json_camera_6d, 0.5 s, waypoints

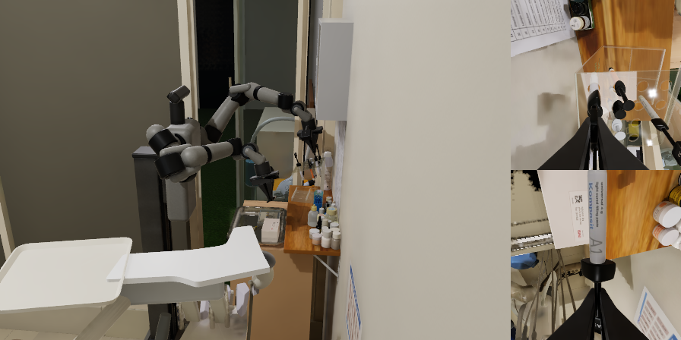R 55 103 1646, 25 96 8, 95 -23 -21, 4. L 248 -85 1898, 23 93 27, -94 14 32, 6. Camera 810, 0 -94 -34
{"right": {"position": [0.055, 0.103, 1.646], "rotation": [0.186, -0.126, 0.974, 0.950, -0.231, -0.212], "gripper": 0.004}, "left": {"position": [0.248, -0.085, 1.898], "rotation": [-0.265, 0.331, -0.906, -0.935, 0.140, 0.325], "gripper": 0.006}}

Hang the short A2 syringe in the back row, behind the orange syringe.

{"right": {"position": [0.055, 0.103, 1.646], "rotation": [0.186, -0.126, 0.974, 0.950, -0.230, -0.211], "gripper": 0.000}, "left": {"position": [0.255, -0.071, 1.902], "rotation": [-0.263, 0.330, -0.906, -0.942, 0.118, 0.316], "gripper": 0.001}}
